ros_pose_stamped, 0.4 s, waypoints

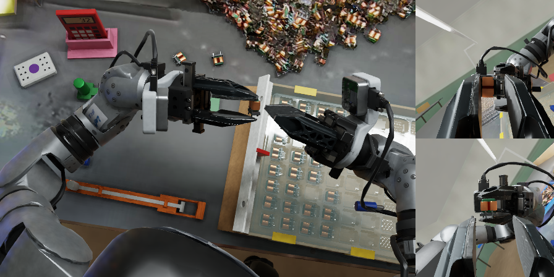R 268 12 224, -17 92 36, 40 39 -83, 33. L 255 47 241, 17 -91 37, -76 -36 -54, 21. Camera 100 17 724, 20 11 -97, 47 -88 0
right_pose: {position: {x: 0.2684, y: 0.0122, z: 0.2240}, orientation: {x: -0.536, y: -0.183, z: -0.122, w: 0.815}}
right_gripper: {position: 0.0331}
left_pose: {position: {x: 0.2546, y: 0.0470, z: 0.2409}, orientation: {x: 0.299, y: -0.473, z: 0.770, w: 0.306}}
left_gripper: {position: 0.0206}

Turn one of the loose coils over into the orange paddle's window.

right_pose: {position: {x: 0.2623, y: 0.0311, z: 0.2354}, orientation: {x: -0.530, y: -0.179, z: -0.124, w: 0.820}}
right_gripper: {position: 0.0328}
left_pose: {position: {x: 0.2545, y: 0.0470, z: 0.2411}, orientation: {x: 0.299, y: -0.473, z: 0.770, w: 0.307}}
left_gripper: {position: 0.0137}
